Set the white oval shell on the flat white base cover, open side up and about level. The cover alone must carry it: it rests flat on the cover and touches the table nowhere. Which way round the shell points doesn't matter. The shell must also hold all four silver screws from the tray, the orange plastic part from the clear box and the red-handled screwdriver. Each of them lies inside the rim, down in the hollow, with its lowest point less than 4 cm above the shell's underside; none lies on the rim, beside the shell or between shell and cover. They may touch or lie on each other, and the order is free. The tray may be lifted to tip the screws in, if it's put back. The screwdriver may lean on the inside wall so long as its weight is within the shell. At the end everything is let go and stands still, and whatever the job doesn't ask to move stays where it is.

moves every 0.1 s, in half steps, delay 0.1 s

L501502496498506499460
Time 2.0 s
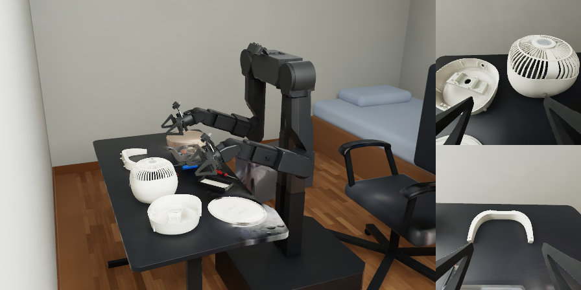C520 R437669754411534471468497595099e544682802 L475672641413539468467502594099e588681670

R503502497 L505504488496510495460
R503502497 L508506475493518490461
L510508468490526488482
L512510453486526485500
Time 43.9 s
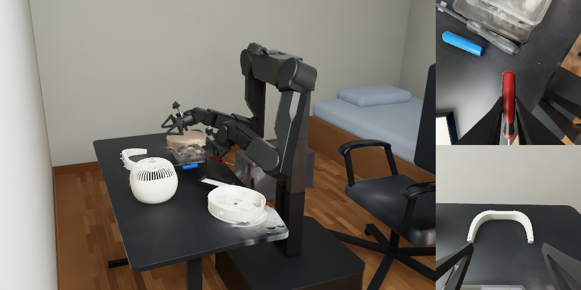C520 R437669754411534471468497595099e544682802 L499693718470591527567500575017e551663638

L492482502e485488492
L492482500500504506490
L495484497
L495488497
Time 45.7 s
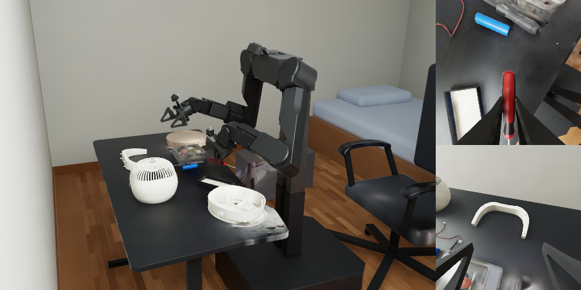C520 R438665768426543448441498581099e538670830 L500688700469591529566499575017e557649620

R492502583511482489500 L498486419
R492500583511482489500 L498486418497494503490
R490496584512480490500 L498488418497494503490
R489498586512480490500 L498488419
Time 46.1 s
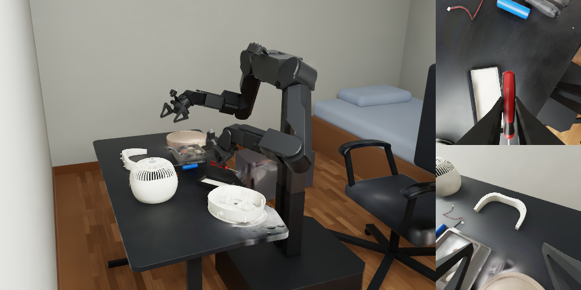C520 R438664781440550438427498568099e534656846 L501686686469590529565499576017e566639611

R489498586511482489500 L497490414496492501490
R489498580511484489500 L493494408496490499490
R488498576510484491500 L495500408496492499490
R490498561506488492500 L493502407496492501490
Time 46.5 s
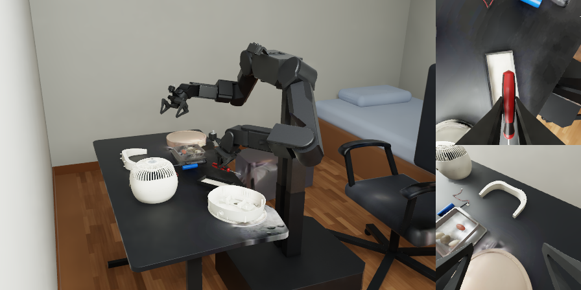C520 R438662794455558432416498554099e529641857 L502684673468590530565498576017e574629605

R487502549507496494500 L497504405496492499490
R490498525 L496504404494492500490
R492498510 L494502404496490499490
R496496501 L496504404496490499490
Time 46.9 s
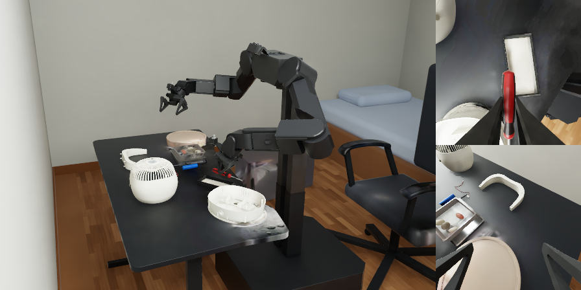C520 R437662802459561432414499551099e527634861 L503684658468590529564498576017e581620601

R496496501 L496504404496492501490
R496496501 L498502403496492499490
R496496501 L497502399496490499490
R497498503 L496500402496490501490e522482498
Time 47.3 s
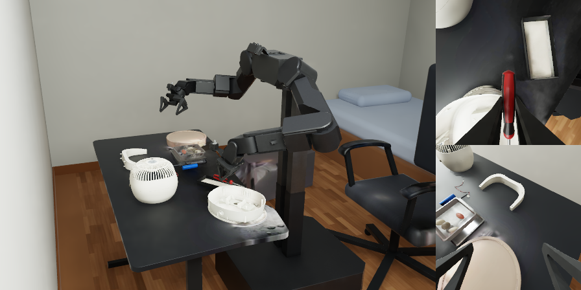C520 R437662802459561432414499551099e527634861 L504684644468590529564498577017e585613600

L498502401496490499490e520486499
L501506404498490499490
L513516405496490495490
L511514406497490497490
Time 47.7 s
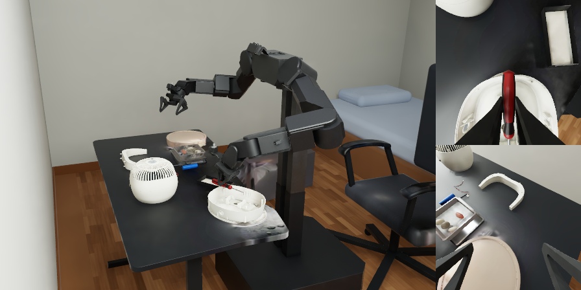C520 R437662802459561432414499551099e527634861 L503683629466590528563499578017e588610599

L508512409495490497490
L501518421496490499490
L499526436496492501490
L501536458498494499490
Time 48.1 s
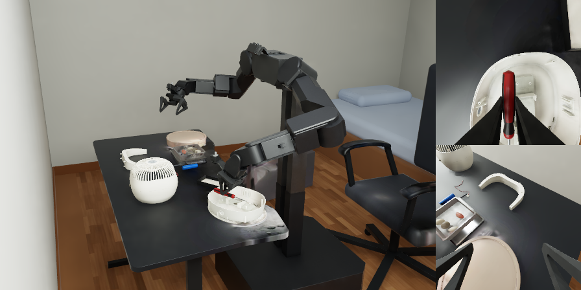C520 R437662802459561432414499551099e527634861 L505686618466590528561498579017e589609599

L500540477
L499542496
L501534502
L504532499
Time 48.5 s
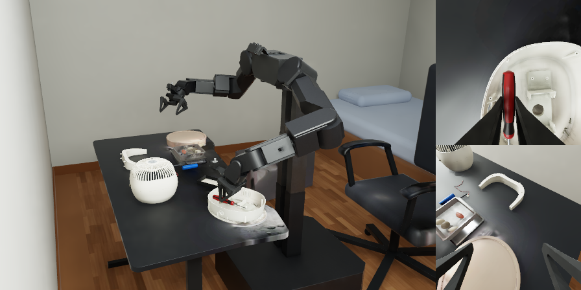C520 R437662802459561432414499551099e527634861 L504690612464590525559501581017e588610599

L506534498
L507536502
L510538506
L514538505501498496490
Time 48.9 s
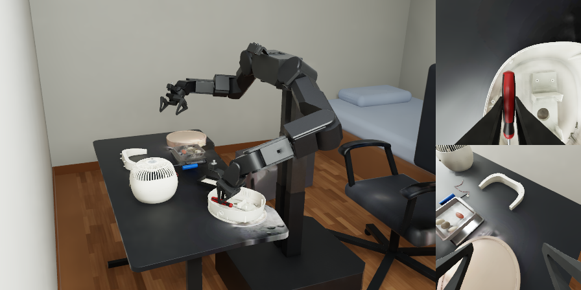C520 R437662802459561432414499551099e527634861 L502691611463590525559502581017e587612599

L514538505500498494490
L514538506502498493490
L510532508
L514530505
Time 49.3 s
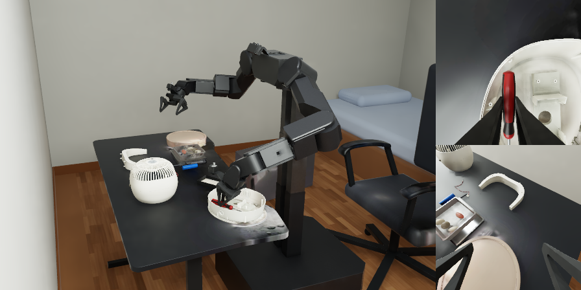C520 R437662802459561432414499551099e527634861 L503694611463590525559502581017e586613599

L513526503
L513526503
L513526503
L514524505
L509518504
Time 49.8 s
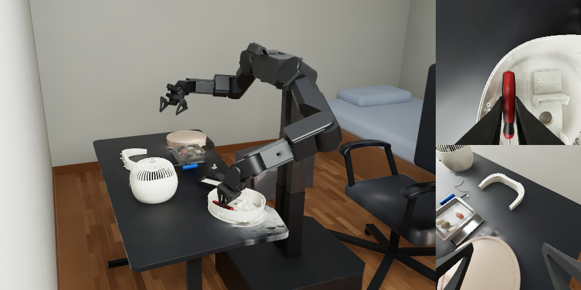C520 R437662802459561432414499551099e527634861 L503696611464590525559501581017e586613600

L502508501
L502504499
hold
hold
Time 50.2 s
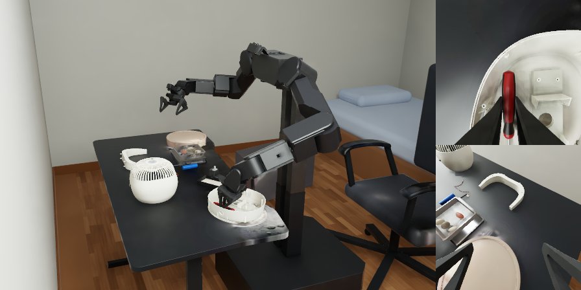C520 R437662802459561432414499551099e527634861 L504697612465590525558500581017e586614600

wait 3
L500500500500500500514
L500500500500500500508
L500500500500500500506
hold
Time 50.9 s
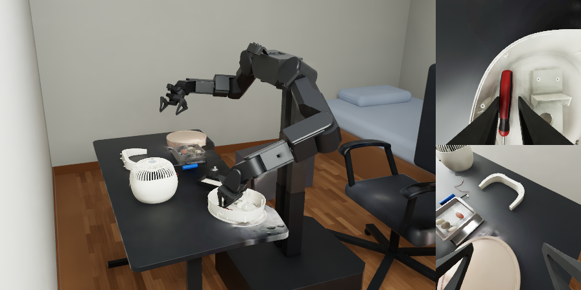C520 R437662802459561432414499551099e527634861 L504697612465590525558500581025e586614600

hold
hold
L498482501
L498466499
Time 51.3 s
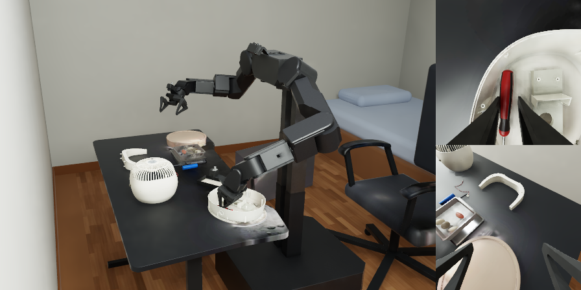C520 R437662802459561432414499551099e527634861 L504697611466591525558500581025e586614600

L491440505
L486422508497504505500
L477420521496506507500
L466428534498506509500
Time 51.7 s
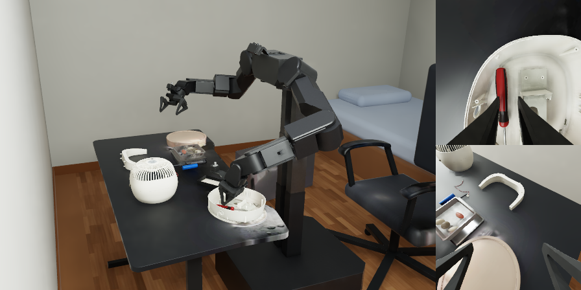C520 R437662802459561432414499551099e527634861 L506692614469592526559497581025e587612599

L467452559500510508500
L465466568500510508500
L466472578502512508500
L460474588504512507500
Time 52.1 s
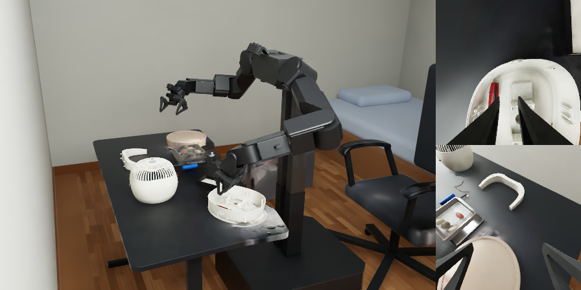C520 R437662802459561432414499551099e527634861 L502687623469592525561498579025e586612599

L461472585502512508510
L465474582502512508510
L469476581502512508506
L467478582502512508500e470538510
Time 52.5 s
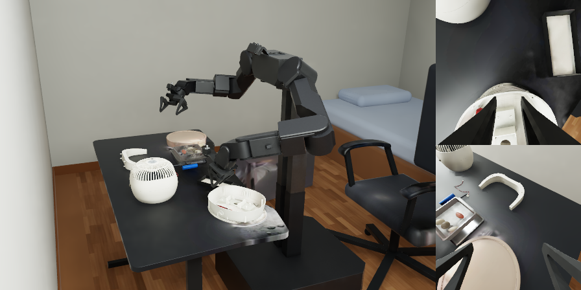C520 R437662802459561432414499551099e527634861 L497686638470591528565498576034e581618601

L467476582502512506500e466540513
L465476584504510507500
L475482582504512505500
L474482578502512506500
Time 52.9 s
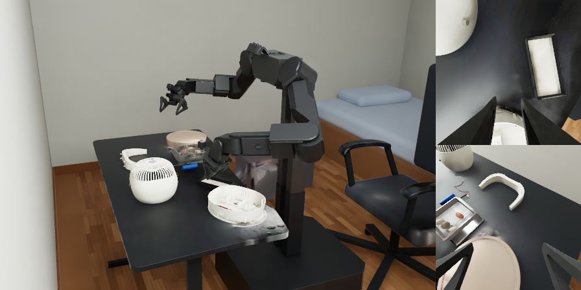C520 R437662802459561432414499551099e527634861 L492684652470591530569498573034e574625603

L474484580502510506500
L472480580502510506500
L470476579502512506500
L467474577502512506500
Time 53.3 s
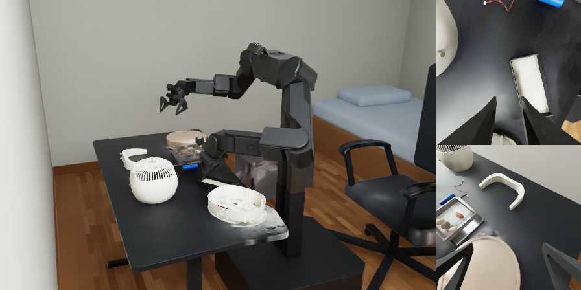C520 R437662802459561432414499551099e527634861 L489685665472590532571497570034e568632607

L467476576500512508500
L471478576500512508500
L473478576502510506500
L471476576502510506500
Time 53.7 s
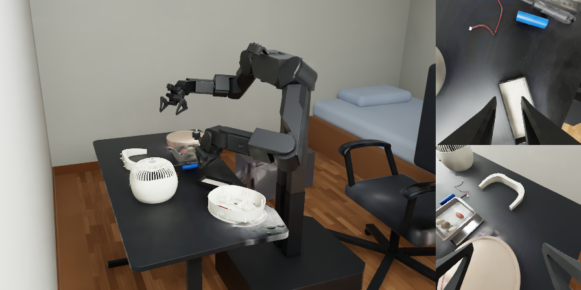C520 R437662802459561432414499551099e527634861 L485684679473590534575498566034e558638612

L469476575500510506500
L468476573500510506500
L468478573502510506500
L469480569502510506500
